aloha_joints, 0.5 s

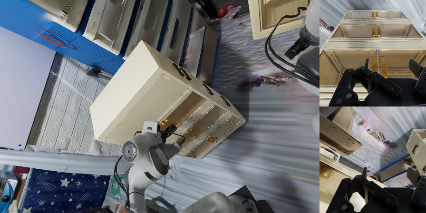R joints -7 -88 -9 -167 -5 107 -10, 245 -356 687, 47 2 -88, 0 100 2, 88. L joints -3 -54 -4 -164 0 137 -6, 380 275 642, 45 2 -89, 0 100 2, 88. Camera -139 -144 1373, 64 36 -67, -35 -64 -68
[-0.044, -0.937, -0.067, -2.854, -0.007, 2.388, -0.105, 1.00, -0.117, -1.539, -0.157, -2.919, -0.081, 1.866, -0.168, 1.00]

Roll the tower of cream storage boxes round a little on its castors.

[-0.065, -0.921, -0.096, -2.866, -0.033, 2.423, -0.148, 1.00, -0.117, -1.539, -0.157, -2.919, -0.081, 1.866, -0.168, 1.00]
